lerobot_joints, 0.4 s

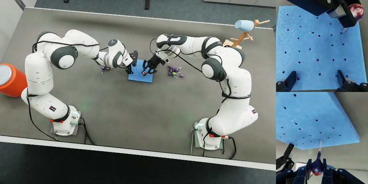R joints 26 40 9 -102 55 115 34, 369 -20 73, -58 57 -58, -62 -77 -14, 26. L joints -25 32 -19 -123 -26 166 77, 431 74 18, -1 -37 -93, -100 5 -1, 85. Camera -200 -5 1206, 34 2 -94, 9 -100 2
{"right_j1.pos": 26.4, "right_j2.pos": 40.3, "right_j3.pos": 9.2, "right_j4.pos": -102.0, "right_j5.pos": 54.7, "right_j6.pos": 115.1, "right_j7.pos": 33.6, "right_grip.pos": 29, "left_j1.pos": -25.0, "left_j2.pos": 32.0, "left_j3.pos": -19.5, "left_j4.pos": -122.7, "left_j5.pos": -25.8, "left_j6.pos": 165.6, "left_j7.pos": 76.6, "left_grip.pos": 95}

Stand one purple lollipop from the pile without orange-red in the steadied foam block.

{"right_j1.pos": 26.6, "right_j2.pos": 41.1, "right_j3.pos": 9.1, "right_j4.pos": -101.0, "right_j5.pos": 54.8, "right_j6.pos": 115.8, "right_j7.pos": 33.6, "right_grip.pos": 0, "left_j1.pos": -25.0, "left_j2.pos": 32.0, "left_j3.pos": -19.5, "left_j4.pos": -122.8, "left_j5.pos": -25.8, "left_j6.pos": 165.6, "left_j7.pos": 76.6, "left_grip.pos": 95}
